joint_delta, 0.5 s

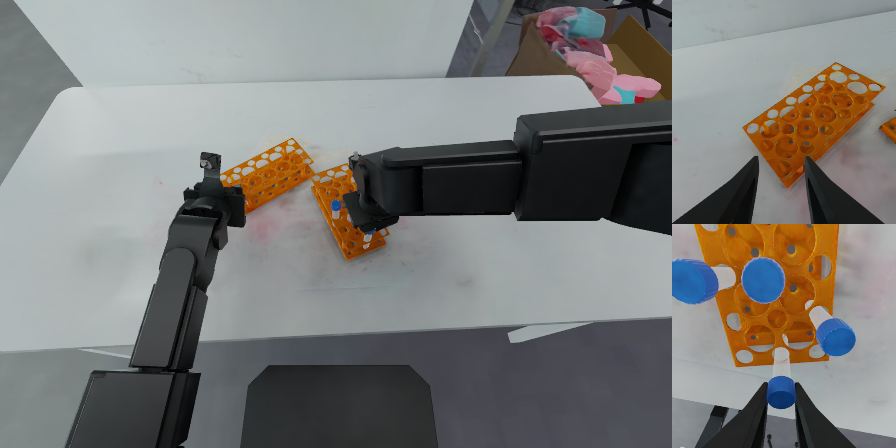R joints -62 18 100 -91 -89 -58 58, 503 -50 111, -1 -1 -100, 32 -95 0, 20. L joints 1 -7 -2 93 1 -1 -32, 582 235 129, 88 2 -48, -5 -99 -12, 36. Torso joints 20. Base. Camera 221 24 623, 49 -1 -87, 0 -100 1

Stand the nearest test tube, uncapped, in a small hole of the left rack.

R475502498468496478519480 L440512479569503489547501 B500500500
